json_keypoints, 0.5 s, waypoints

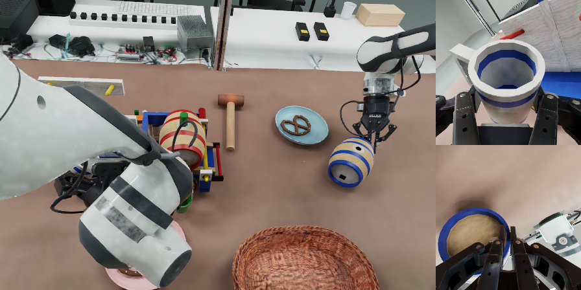R 452 -449 81, -74 7 -67, -43 -81 39, 7. L 299 406 192, 73 64 -24, 46 -72 -52, 56. Camera -107 182 745, 65 -14 -75, -9 -99 10
{"right": {"points": [540.5, -457.5, 160.6, 457.4, -437.4, 75.3, 445.6, -459.7, 86.0]}, "left": {"points": [211.7, 329.0, 220.9, 316.5, 378.8, 172.3, 281.5, 433.3, 211.9]}}

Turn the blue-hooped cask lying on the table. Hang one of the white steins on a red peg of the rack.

{"right": {"points": [552.6, -437.8, 160.1, 464.4, -440.0, 78.1, 459.6, -457.6, 86.2]}, "left": {"points": [262.3, 352.4, 209.4, 362.2, 415.2, 181.2, 344.7, 440.9, 198.9]}}
